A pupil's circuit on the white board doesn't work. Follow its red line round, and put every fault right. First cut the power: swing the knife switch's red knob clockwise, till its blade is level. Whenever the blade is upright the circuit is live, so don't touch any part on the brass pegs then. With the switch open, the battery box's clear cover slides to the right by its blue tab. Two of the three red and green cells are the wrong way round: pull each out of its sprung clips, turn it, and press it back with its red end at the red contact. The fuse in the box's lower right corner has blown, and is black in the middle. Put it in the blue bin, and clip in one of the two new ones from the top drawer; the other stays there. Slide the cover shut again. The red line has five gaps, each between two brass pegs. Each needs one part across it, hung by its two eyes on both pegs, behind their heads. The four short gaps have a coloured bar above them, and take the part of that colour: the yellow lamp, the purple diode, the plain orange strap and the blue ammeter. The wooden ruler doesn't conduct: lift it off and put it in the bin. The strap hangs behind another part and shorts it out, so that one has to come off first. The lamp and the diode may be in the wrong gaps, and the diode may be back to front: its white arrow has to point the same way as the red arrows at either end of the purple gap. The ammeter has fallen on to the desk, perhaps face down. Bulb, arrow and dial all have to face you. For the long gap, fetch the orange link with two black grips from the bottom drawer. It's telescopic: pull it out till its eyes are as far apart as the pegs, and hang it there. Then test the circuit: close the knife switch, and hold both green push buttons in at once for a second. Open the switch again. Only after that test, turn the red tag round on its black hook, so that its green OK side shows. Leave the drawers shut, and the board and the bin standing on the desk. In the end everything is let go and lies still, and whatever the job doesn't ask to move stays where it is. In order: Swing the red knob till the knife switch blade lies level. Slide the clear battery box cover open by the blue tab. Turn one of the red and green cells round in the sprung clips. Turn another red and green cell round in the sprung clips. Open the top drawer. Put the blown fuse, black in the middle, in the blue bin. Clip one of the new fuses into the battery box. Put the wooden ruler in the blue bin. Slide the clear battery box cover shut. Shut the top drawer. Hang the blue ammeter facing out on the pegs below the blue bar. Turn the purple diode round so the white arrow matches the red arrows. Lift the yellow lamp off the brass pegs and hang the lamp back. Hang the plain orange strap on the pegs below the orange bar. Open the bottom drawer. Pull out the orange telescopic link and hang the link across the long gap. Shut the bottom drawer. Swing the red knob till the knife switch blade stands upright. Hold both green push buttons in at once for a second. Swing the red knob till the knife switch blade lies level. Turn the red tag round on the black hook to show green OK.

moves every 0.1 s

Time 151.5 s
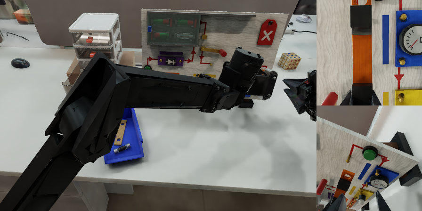C542 R589578366467524591545589493033 L551578376533527590495596473020

L500494511502499498490
L500496510
L500497509
L500497508
